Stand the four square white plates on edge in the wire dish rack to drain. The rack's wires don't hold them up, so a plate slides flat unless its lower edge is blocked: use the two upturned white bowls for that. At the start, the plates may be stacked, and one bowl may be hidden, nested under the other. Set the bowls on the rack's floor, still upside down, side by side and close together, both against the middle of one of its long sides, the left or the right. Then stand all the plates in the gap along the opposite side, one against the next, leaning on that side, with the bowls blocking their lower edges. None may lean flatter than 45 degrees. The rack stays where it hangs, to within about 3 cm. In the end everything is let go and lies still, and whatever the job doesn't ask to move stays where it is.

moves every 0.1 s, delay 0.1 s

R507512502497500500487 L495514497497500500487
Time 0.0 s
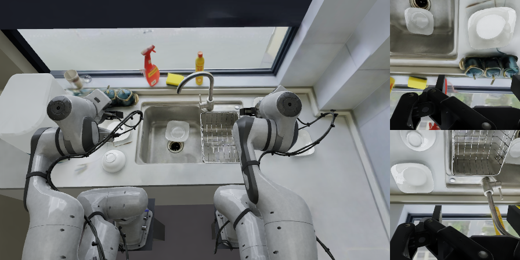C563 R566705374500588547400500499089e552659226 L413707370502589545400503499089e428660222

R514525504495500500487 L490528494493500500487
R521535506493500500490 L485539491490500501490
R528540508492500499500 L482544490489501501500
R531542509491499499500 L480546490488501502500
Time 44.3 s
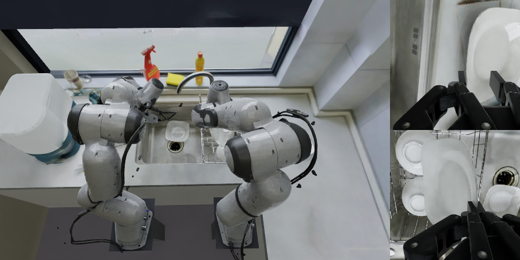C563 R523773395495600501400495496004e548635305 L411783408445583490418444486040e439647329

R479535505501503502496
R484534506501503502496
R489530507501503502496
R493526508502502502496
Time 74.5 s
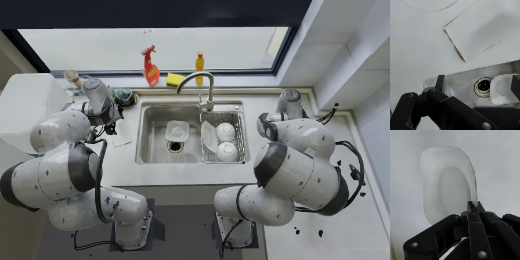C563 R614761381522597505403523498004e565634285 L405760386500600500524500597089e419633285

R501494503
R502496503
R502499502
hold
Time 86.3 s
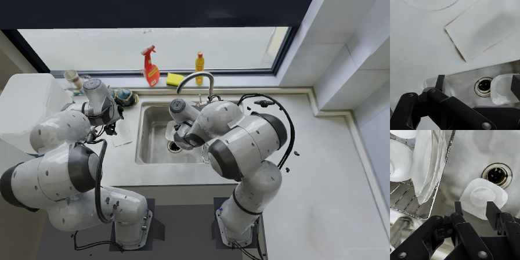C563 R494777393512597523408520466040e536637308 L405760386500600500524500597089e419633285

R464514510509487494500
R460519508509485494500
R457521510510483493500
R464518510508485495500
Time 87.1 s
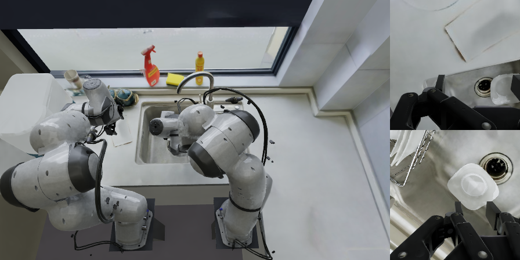C563 R476787394518588543427541445039e520645313 L405760386500600500524500597089e419633285

R474540511503481493500
R478536511502484495500
R482542511500484494500
R485546512499482494500
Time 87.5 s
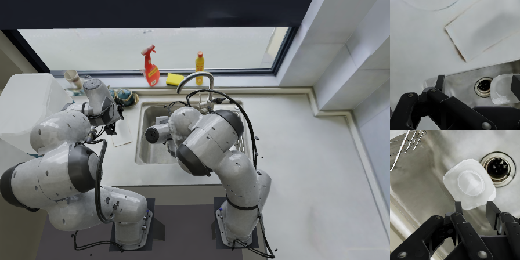C563 R473795395518586547438547438039e512650316 L405760386500600500524500597089e419633285

R486546511498482494500
R489550511497481494500
R490553511496481493500
R490552511496481493500
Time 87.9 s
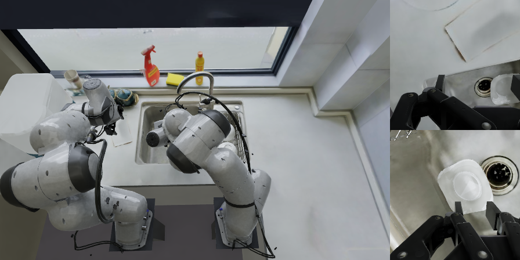C563 R472808398518585549452551429039e504659321 L405760386500600500524500597089e419633285

R491554511495480493500
R491554511495480493500
R491552510495481494500
R491541508495485496500
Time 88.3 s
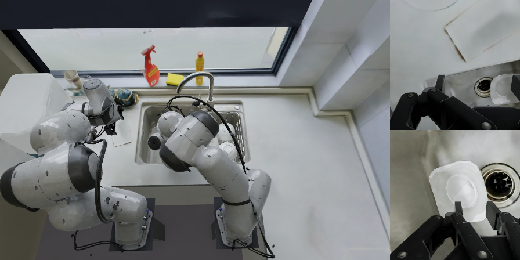C563 R472821401519584550468553422039e497669325 L405760386500600500524500597089e419633285

R491537506495486497500
R491532505495487498500
R492530503495488498500
R493528502495489499500
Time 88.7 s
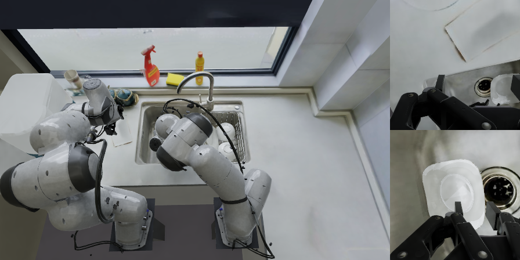C563 R472828403519584550477554419039e494676328 L405760386500600500524500597089e419633285

R493525501495490499500
R492523500495491500500
R492521499496491500500
R492521498496491500500
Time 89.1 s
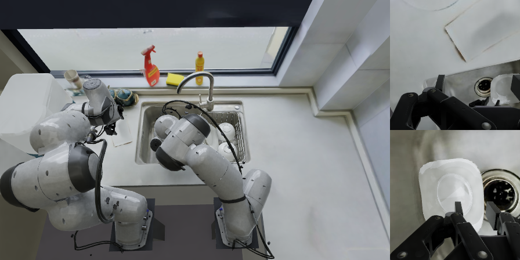C563 R472832404519584551484553417039e492680329 L405760386500600500524500597089e419633285

R493521498495492500500
R493519497495493500500
R493516497495494501500
R493514496496495502500
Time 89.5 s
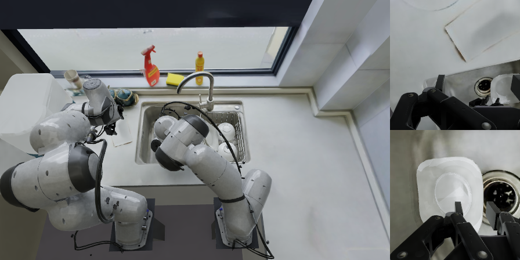C563 R472835405519584551488554416039e491683330 L405760386500600500524500597089e419633285

R492512495496495502500
R493511494496496502500
R493511494496496502500
R495509495496497502500
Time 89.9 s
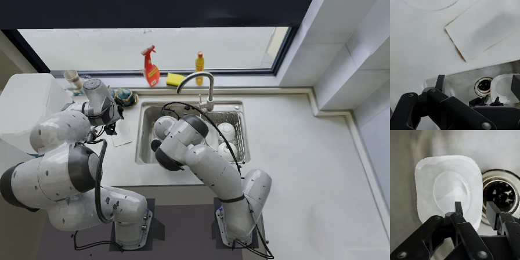C563 R471836404517585550489552415039e491684331 L405760386500600500524500597089e419633285

R496507497497497502500
R498504499
hold
hold
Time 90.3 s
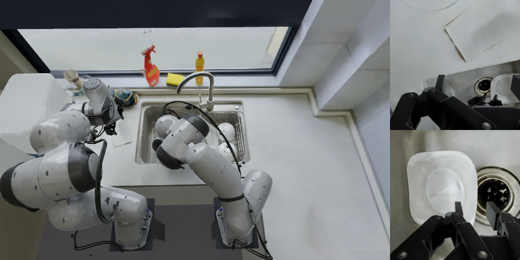C563 R470838404515586548491550414039e492685332 L405760386500600500524500597089e419633285

R499499499
hold
hold
hold
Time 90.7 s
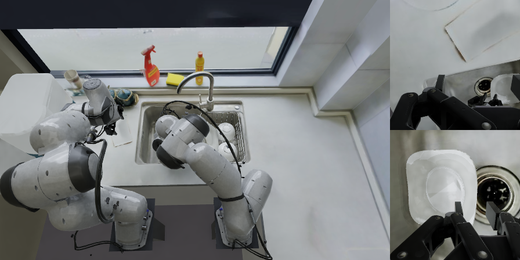C563 R470838404515586548491550414039e492686333 L405760386500600500524500597089e419633285

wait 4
R502512507
R504525514501501499500
R505527516
R505529517
R504527516
R502523515
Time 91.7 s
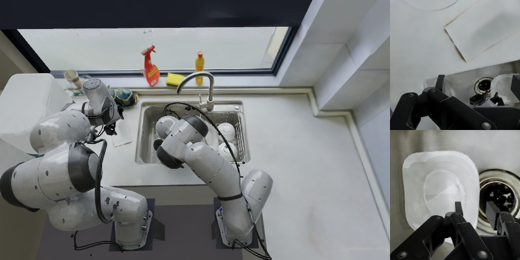C563 R472845407516586548492550414039e491692335 L405760386500600500524500597089e419633285

R500521513
R499515510
R498511506
R497507504
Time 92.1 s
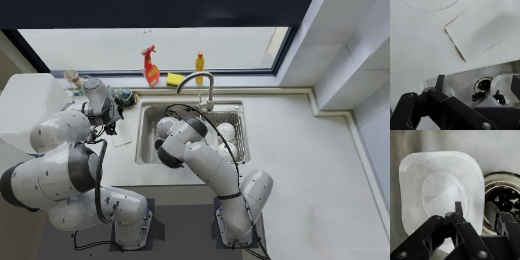C563 R472849410516586549492551414039e491696336 L405760386500600500524500597089e419633285

R497504503
R498504502
R499504501
R500504501
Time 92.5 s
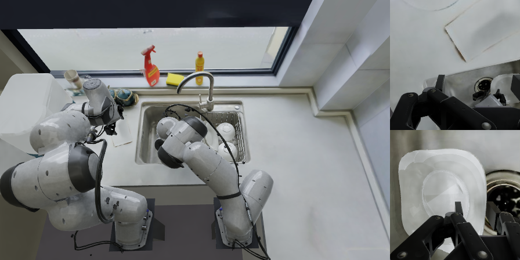C563 R472849410516586549492551414039e491697337 L405760386500600500524500597089e419633285

R500503501
R500502500499501501460
R499501500499501501460
R499500499500501500464
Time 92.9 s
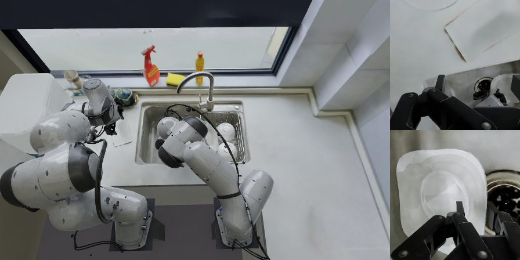C563 R472850410515586548490550414026e491698337 L405760386500600500524500597089e419633285

R499499499500501500474
R500499500500500500484
R500499500500500500489
R501499500500500499489
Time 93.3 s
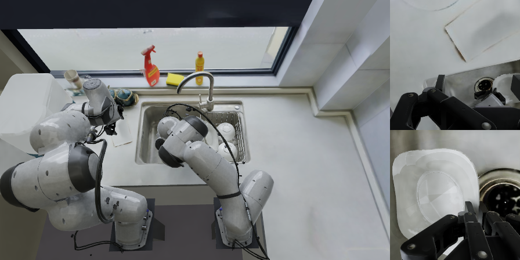C563 R471851410515586548490550414011e492698338 L405760386500600500524500597089e419633285

R501499500500500499489
hold
hold
hold
hold
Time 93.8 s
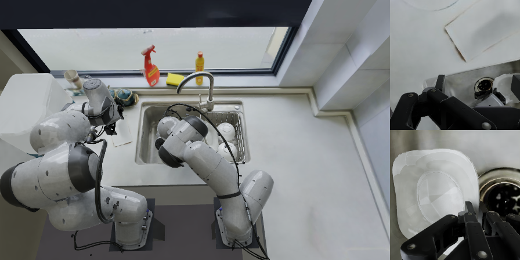C563 R471850410515586548489550414011e492698338 L405760386500600500524500597089e419633285

R502491500
R502482501
R502474501
R503467501
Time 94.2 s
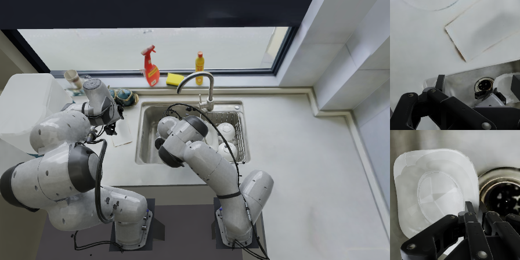C563 R471849411515586548490550414010e492696337 L405760386500600500524500597089e419633285

R504462499
R505460497500501500491
R504448488500501500492
R503438479499501499494
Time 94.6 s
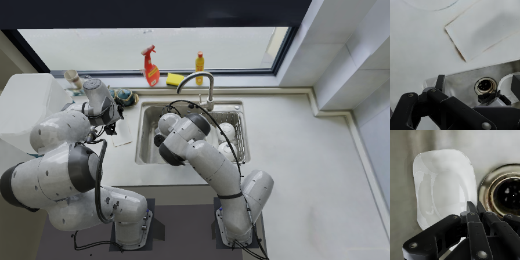C563 R470840413514586549490551414004e494688336 L405760386500600500524500597089e419633285

R502426472499502499500
R502416469499503499500
R504431475
R508428475499504500496
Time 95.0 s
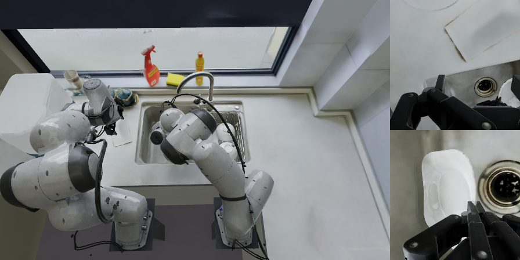C563 R467822408514587548489549414004e499674332 L405760386500600500524500597089e419633285

R511426475497507501496
R514419475495510503496
R513434481496508502496
R516429481495510504496
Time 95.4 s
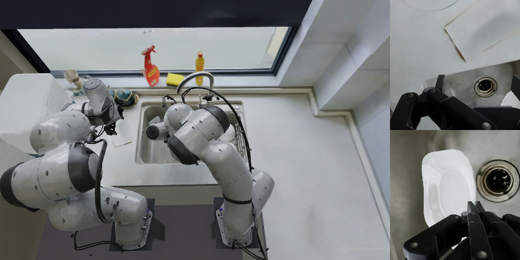C563 R467805403515589543482545413004e509659326 L405760386500600500524500597089e419633285

R518427480493513505496
R518420479491516507496
R518412480491517508496
R516431483494512505496
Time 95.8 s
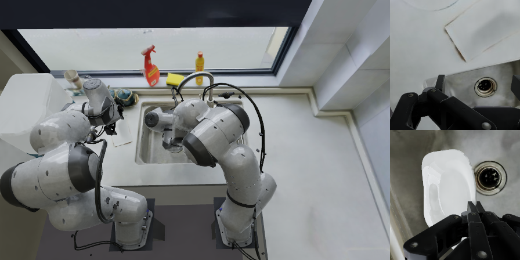C563 R470786400514594532466535413004e521647320 L405760386500600500524500597089e419633285

R517432482494513506496
R517431480492515507496
R516424480491517508496
R513439486494512506496
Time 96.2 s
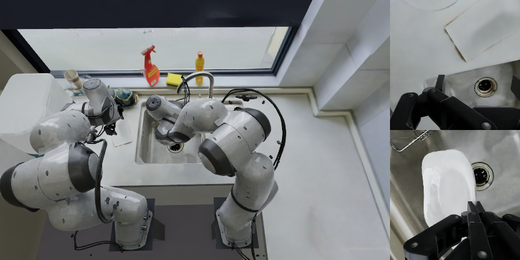C563 R473768396511597521451524416004e532640311 L405760386500600500524500597089e419633285

R510458490498507503496
R507478493500504501496
R505492494
R505496495
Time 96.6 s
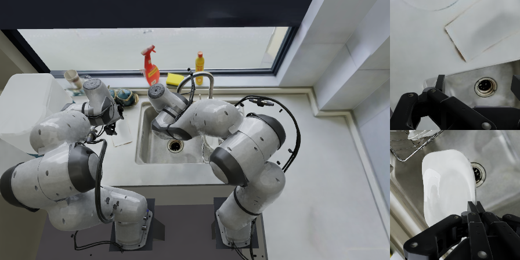C563 R475759394509598518447521418004e537636305 L405760386500600500524500597089e419633285

R504495497
R503493499
R502493499
R502494499
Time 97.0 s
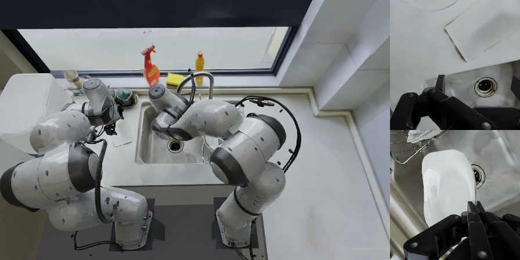C563 R475759394510598518446520418004e537636304 L405760386500600500524500597089e419633285

R501496499
hold
hold
hold
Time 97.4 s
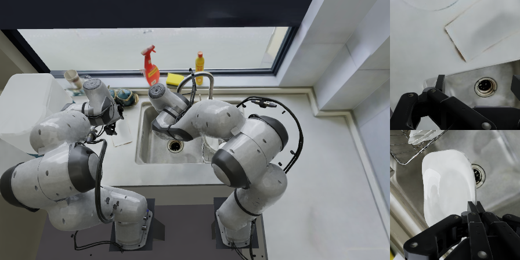C563 R476757393510598518445521419004e538636303 L405760386500600500524500597089e419633285

hold
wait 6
R513498501497507501496
R527495500495514503496
R538492500492520505496
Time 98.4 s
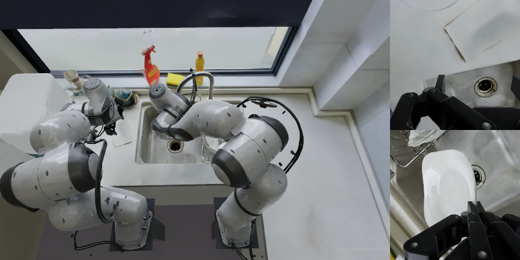C563 R478758393510598516441519422004e539636303 L405760386500600500524500597089e419633285

R544489499491523506496
R546488497491524507496
R546488494491524507496
R544490494492525508496
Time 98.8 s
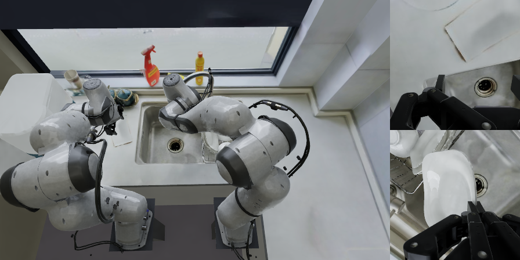C563 R492755395508600505423509437004e543635302 L405760386500600500524500597089e419633285

R543492494492525509496
R543494495493525509496
R543496496493525510496
R542498497493525510496
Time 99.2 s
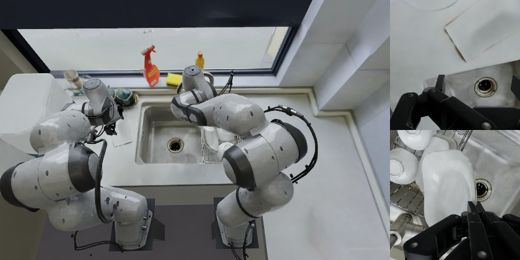C563 R506754396500600496409499458004e547634300 L405760386500600500524500597089e419633285

R542500498494525510496
R540507499494525510496
R538515499495525511496
R526513498496518508496
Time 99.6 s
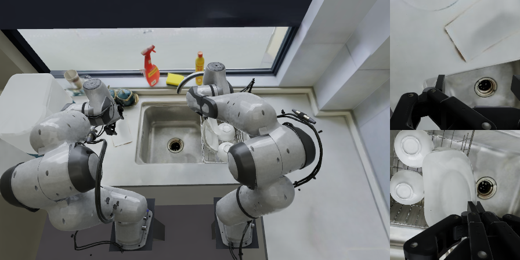C563 R520755396490599491402488483004e550634300 L405760386500600500524500597089e419633285

R516524500498513506496
R506535503499509504496
R503546505500507504496
R503540507500505503496
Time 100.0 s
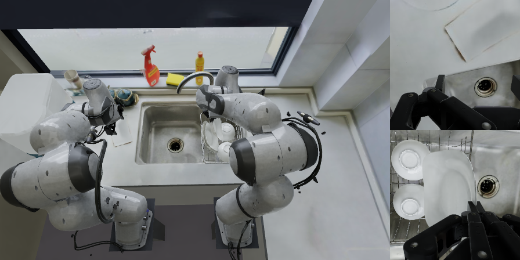C563 R524762395484598489402483496004e550634302 L405760386500600500524500597089e419633285

R502543508501503502496
R501544509
R499546508
R499539507
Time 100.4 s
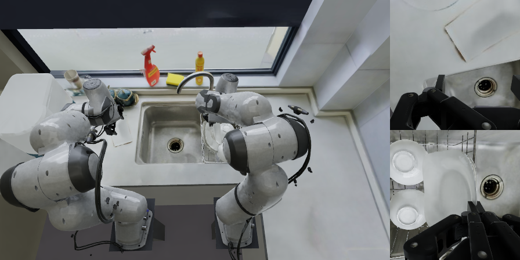C563 R524774395482598489402482499004e547637310 L405760386500600500524500597089e419633285

R498536506
R498532507
R498528507
R499525507
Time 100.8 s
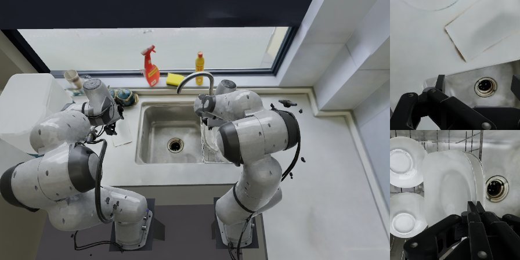C563 R524782395482598489402482499004e544639316 L405760386500600500524500597089e419633285

R500522507
R500518508
R500516508
R501515508
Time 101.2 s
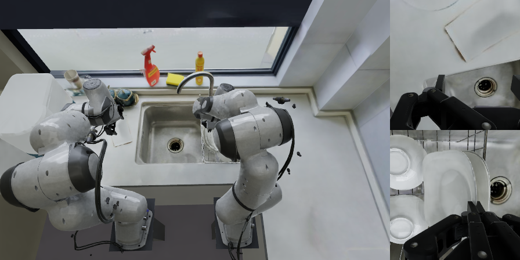C563 R523788395482598488402482499004e542641320 L405760386500600500524500597089e419633285

R501514509
R501514509
R502512509
R502509510
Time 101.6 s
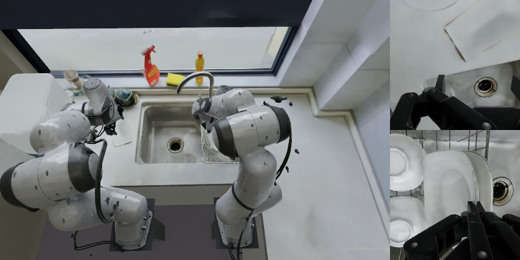C563 R522791394482598488402482499004e541642321 L405760386500600500524500597089e419633285

R502507510
R502505510
R502504510
R502504510
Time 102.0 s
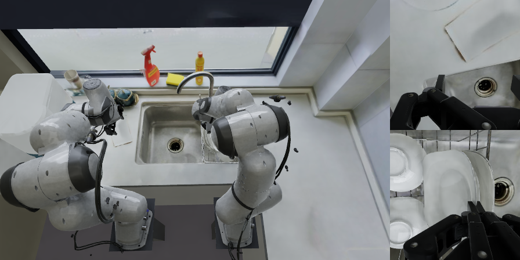C563 R523791395482598489402482499004e541642322 L405760386500600500524500597089e419633285

R502504508
R501504505
R500503503
R500501501
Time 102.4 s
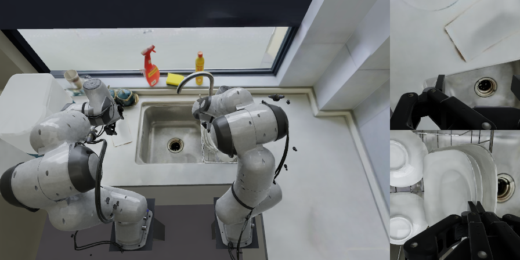C563 R523792397482598490402482498004e541643323 L405760386500600500524500597089e419633285

hold
hold
hold
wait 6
R500498499500500500516
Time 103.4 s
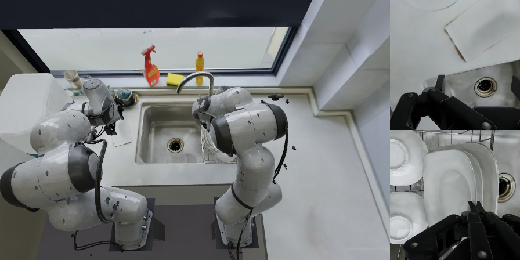C563 R523793397482598490402482498004e541643324 L405760386500600500524500597089e419633285

R500498499500500500516
R500498499500500500514
R500500498499500500505
R501501497
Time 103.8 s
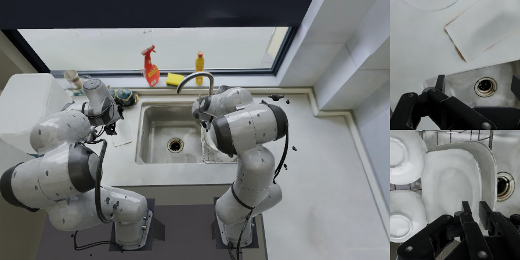C563 R523792398482598491402481498020e541643324 L405760386500600500524500597089e419633285

R501502496
R501502496
R501502496
R501502496
R501502497
R500501498
R505479501
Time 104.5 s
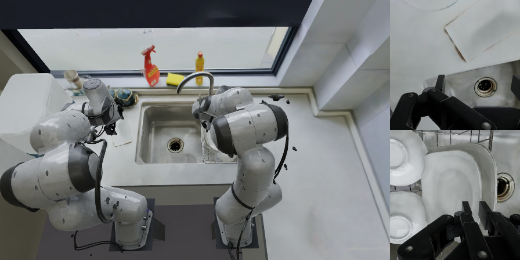C563 R523792397482598490402481498019e541643323 L405760386500600500524500597089e419633285

R510457504
R527445504501500501500
R541439502503501502500
R549450497503501503540
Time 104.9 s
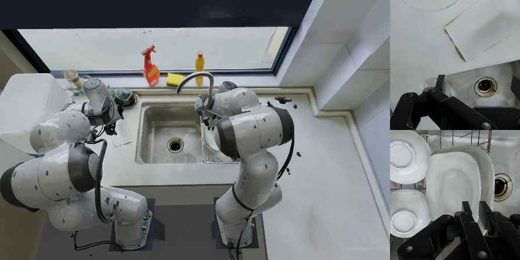C563 R528782398481598490402480498019e545640317 L405760386500600500524500597089e419633285

R551463492503501503540
R549474488503500503540
R533485490502499501540
R531487491502498501540
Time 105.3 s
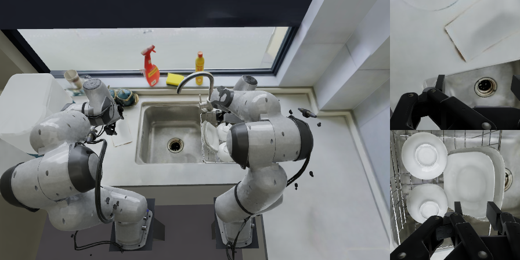C563 R542773398477597493403477501045e551636309 L405760386500600500524500597089e419633285

R532486492503498501538
R539483492503498502529
R532485493503498501520
R534484493503498502510
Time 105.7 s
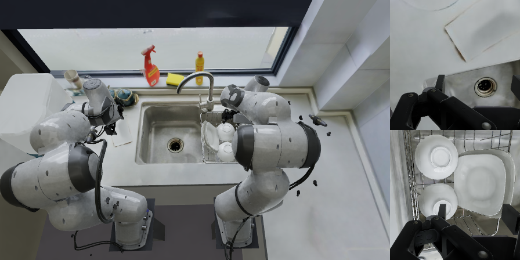C563 R554769396474596495403474501087e555635305 L405760386500600500524500597089e419633285

R535483493503498502500
R538483493503498502500
R532485494502498501500
R529485496502498501500
